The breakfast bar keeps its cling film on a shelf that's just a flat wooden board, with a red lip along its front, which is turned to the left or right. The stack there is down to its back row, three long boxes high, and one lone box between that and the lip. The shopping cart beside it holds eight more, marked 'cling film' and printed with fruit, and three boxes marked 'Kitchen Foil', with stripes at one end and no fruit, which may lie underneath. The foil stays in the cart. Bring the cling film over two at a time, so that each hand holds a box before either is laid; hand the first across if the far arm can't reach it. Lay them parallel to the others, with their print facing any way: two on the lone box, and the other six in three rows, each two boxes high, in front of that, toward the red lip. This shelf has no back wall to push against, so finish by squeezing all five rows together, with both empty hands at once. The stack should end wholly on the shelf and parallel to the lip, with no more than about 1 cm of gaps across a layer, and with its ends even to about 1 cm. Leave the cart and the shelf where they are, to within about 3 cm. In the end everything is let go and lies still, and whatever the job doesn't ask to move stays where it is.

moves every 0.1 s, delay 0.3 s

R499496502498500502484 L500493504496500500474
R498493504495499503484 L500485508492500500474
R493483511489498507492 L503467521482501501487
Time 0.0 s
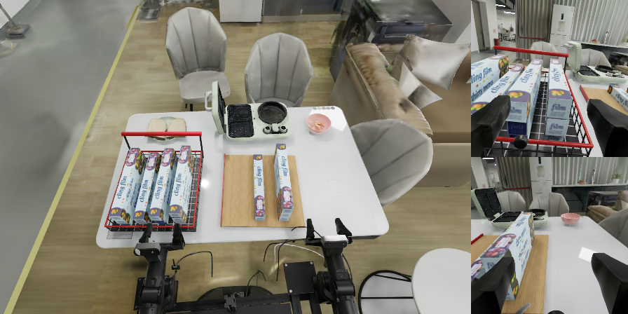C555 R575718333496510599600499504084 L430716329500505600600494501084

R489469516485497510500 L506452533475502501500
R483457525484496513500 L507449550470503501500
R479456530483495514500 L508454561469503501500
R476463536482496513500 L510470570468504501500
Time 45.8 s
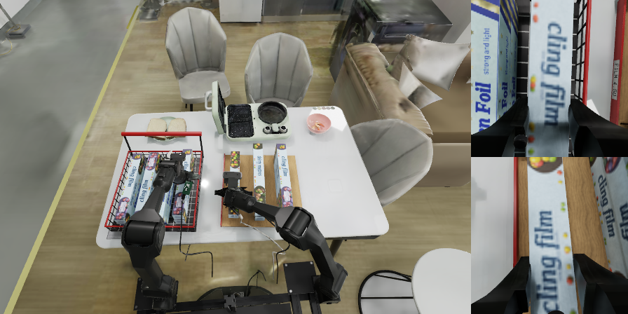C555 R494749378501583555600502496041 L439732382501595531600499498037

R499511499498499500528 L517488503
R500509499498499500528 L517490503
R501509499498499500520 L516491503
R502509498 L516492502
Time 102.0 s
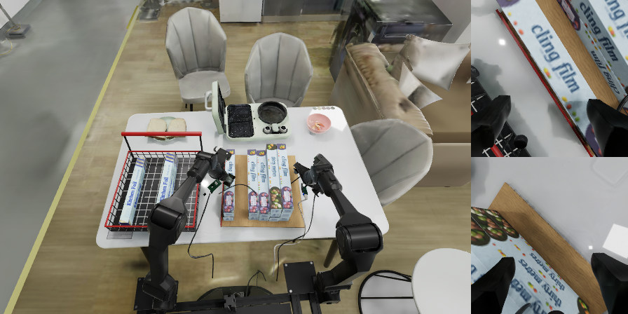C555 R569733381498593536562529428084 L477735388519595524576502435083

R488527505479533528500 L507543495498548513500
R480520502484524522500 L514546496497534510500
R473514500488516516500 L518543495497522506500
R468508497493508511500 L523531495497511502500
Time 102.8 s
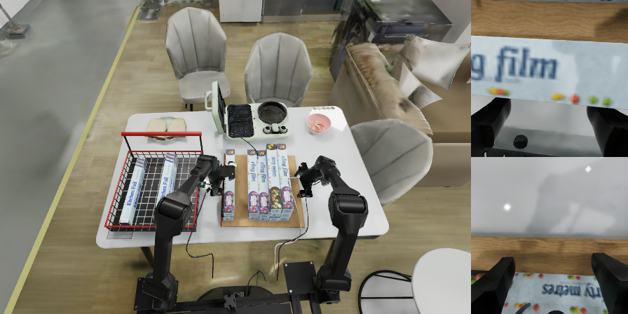C555 R565756387472595512498511401084 L477752387516598511499511401083

R479494492496501504500 L536508492496499498500
R481493491496501504500 L533508490496500498500
R481492492497500504500 L530508489495500499500
R483491493498500504500 L526508489495500499500
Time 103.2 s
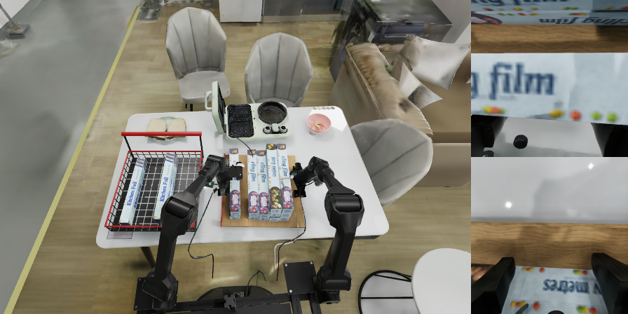C555 R560758388471595513498512401084 L485753389515598513498513401083

R484491493498500504500 L523508489495500499500
R485491492497500504500 L520508488495500499500
R485491492497500504500 L520507488495500499500
R486491492497500504500 L518507488495500499500
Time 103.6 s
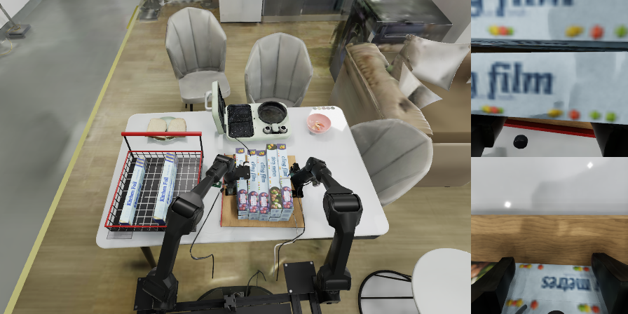C555 R557758388471595512497512401084 L493753389515598514498514401083

R487491492497500504500 L517507487495500498500
R488491492497500504500 L516507487495499498500
R488491492497500504500 L515507487495499498500
R490491494498500503500 L515507487495499497500
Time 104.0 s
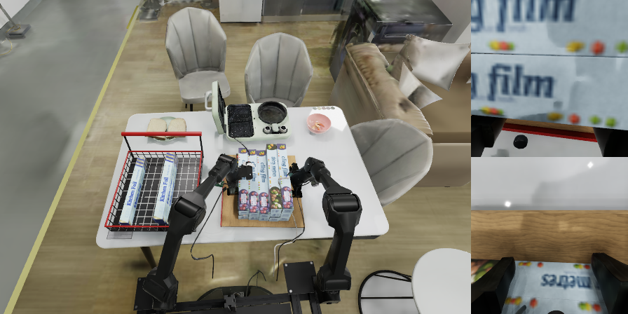C555 R556758388471595512497512401084 L494753390514598514497514401083

R493492495 L515507487495499497500
R494493495 L515507487495499497500
R495495496 L514507488495500497500
R495496497 L513506489495500498500
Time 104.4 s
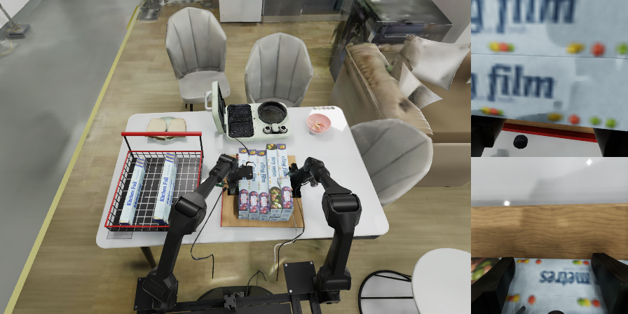C555 R555757387470595512496511401084 L494753390514598514498514401083

R495498498 L511506490496500498500
R496499498 L511505490496500498500
R496500499 L511505490496500498500
R497500499 L511505490496500498500
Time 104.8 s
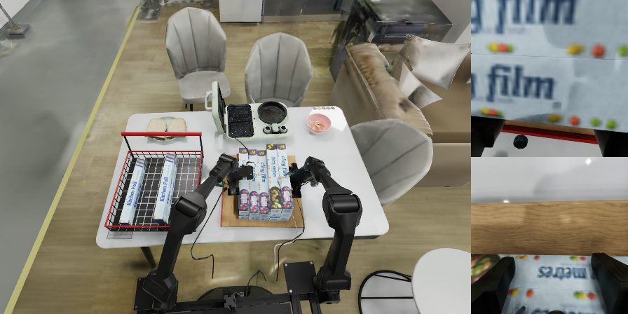C555 R554756386469594511496510401084 L495753389514598513498513401083

R497500499 L511505490497500498500
R497500499 L511505490497500498500
R498500499 L511505490497500498500
R498500499 L511505490497500498500
